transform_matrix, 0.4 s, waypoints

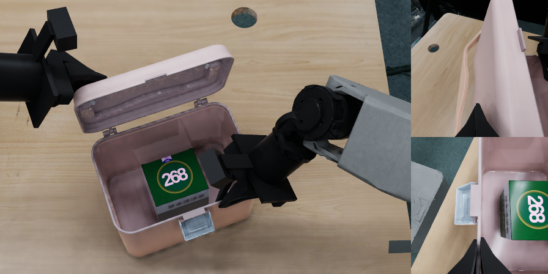R 489 -5 122, -22 57 -79, 94 35 0, 4. L 604 163 256, 31 -77 -56, -93 -37 -1, 0. Camera 156 27 959, 46 -1 -89, -1 -100 0
right matrix: -0.279 0.936 -0.217 0.489 0.738 0.353 0.575 -0.005 0.614 0.000 -0.789 0.122; gripper: 0.004
left matrix: 0.195 -0.931 0.310 0.604 -0.525 -0.366 -0.768 0.163 0.828 -0.012 -0.560 0.256; gripper: 0.000

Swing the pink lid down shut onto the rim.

right matrix: -0.272 0.936 -0.223 0.488 0.735 0.352 0.579 -0.005 0.621 -0.006 -0.784 0.122; gripper: 0.034
left matrix: 0.217 -0.935 0.281 0.571 -0.580 -0.355 -0.733 0.139 0.785 -0.004 -0.620 0.247
